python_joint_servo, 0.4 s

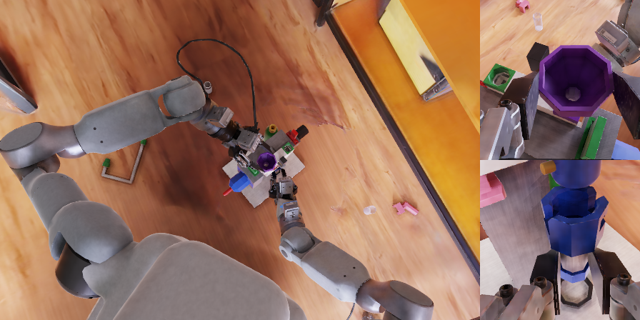R joints -30 58 -74 79 53 19 30, 414 17 88, 70 52 -49, 60 -80 0, 21. L joints 39 -34 11 -109 -24 22 58, 356 44 358, -1 -78 -63, -100 1 1, 50. Camera 122 3 1427, 19 10 -98, 46 -89 0
right.servo_j([-0.526, 1.018, -1.285, 1.374, 0.932, 0.340, 0.527])
right.gripper.move(0.021)
left.servo_j([0.678, -0.592, 0.186, -1.905, -0.425, 0.388, 1.016])
left.gripper.move(0.050)

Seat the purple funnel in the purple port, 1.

right.gripper.move(0.000)
left.servo_j([0.684, -0.598, 0.194, -1.892, -0.413, 0.375, 1.010])
left.gripper.move(0.007)
